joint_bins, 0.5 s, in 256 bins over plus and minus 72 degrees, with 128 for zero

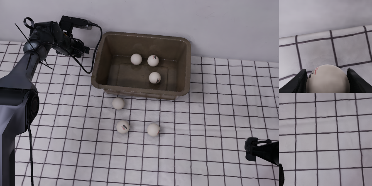R joints -1 66 -36 1 34 -2, 274 -293 144, 49 1 -87, 1 -100 0, 100. L joints 1 142 -121 -12 47 16, 593 294 46, 44 -9 -89, -14 -99 3, 39. Camera 2 8 815, 50 5 -86, 11 -99 0

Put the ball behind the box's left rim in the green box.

128 128 128 128 128 128 255 127 124 130 130 130 124 88
